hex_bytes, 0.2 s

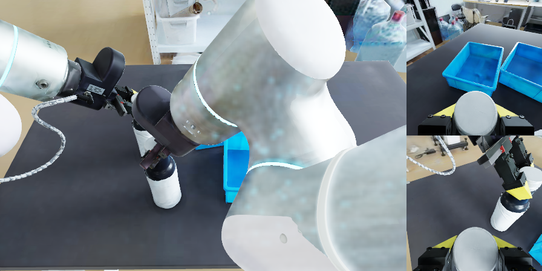R -97 421 331, -49 82 29, 50 -1 87, 38. L -141 419 459, 62 71 35, 50 0 -87, 39. Camera 589, -1 75 66, 100 2 0

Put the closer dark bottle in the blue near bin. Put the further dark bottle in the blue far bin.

83E8007B680C7F2804FFF8437F47CE8138027EEFFF
